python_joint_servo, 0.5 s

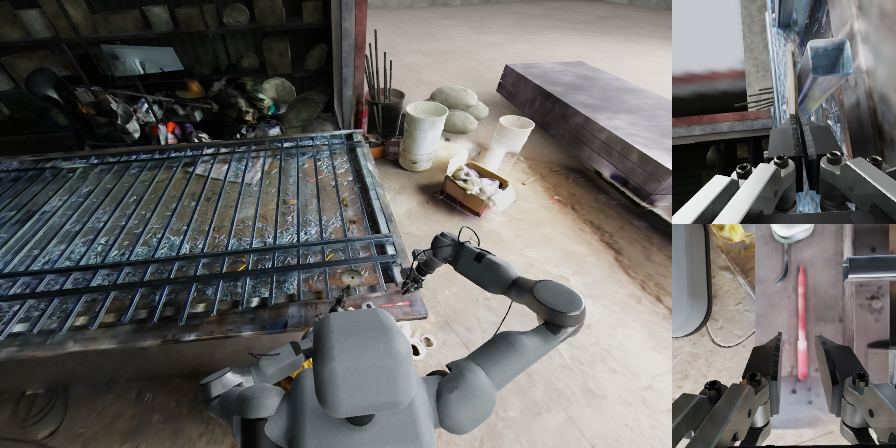R joints 63 27 -106 94 42 -15 -66, 444 -268 135, 0 34 -94, 100 0 0, 24. L joints 35 -52 42 -105 46 31 -8, 525 -44 77, 87 -49 -9, -8 4 -100, 2. Camera -120 38 1153, 70 -4 -71, -9 -100 -3
right.servo_j([1.094, 0.471, -1.857, 1.649, 0.739, -0.268, -1.158])
right.gripper.move(0.024)
left.servo_j([0.609, -0.914, 0.736, -1.829, 0.809, 0.547, -0.135])
left.gripper.move(0.002)

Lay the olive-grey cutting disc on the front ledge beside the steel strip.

right.gripper.move(0.025)
left.servo_j([0.714, -0.833, 0.642, -1.973, 0.869, 0.585, -0.074])
left.gripper.move(0.000)
